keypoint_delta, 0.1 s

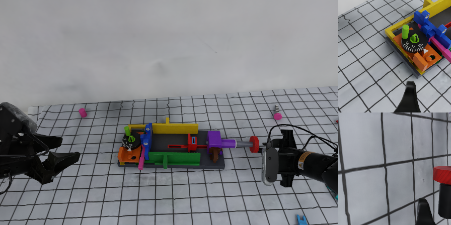R 265 523 331, -23 70 68, 4 -69 72, 39. L -237 371 251, 49 63 61, 78 -1 -62, 59. Camera 577, -3 72 69, 100 4 0

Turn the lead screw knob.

R498506506498502499499495504 L500500500503500498496501503
